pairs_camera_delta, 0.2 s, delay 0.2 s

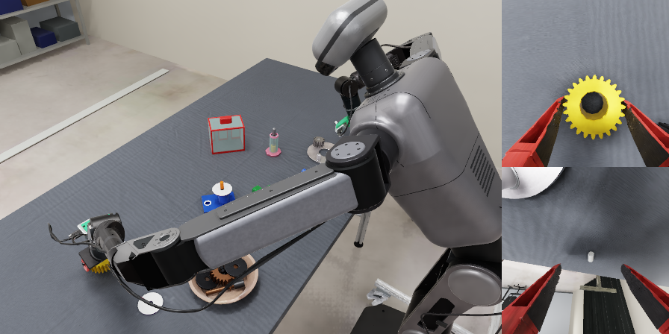R 435 -109 1510, 42 76 50, 20 -62 76, 89. L -404 250 1085, -34 47 81, 70 -45 56, 76. Camera 906, 0 -78 -63

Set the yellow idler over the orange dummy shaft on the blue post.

R: position x=+0 y=+0 z=+0 rotation rx=+0.1 ry=+0.1 rz=+0.1 grip=+1 | L: position x=-3 y=-4 z=-4 rotation rx=+0.4 ry=-0.7 rz=+0.2 grip=-40
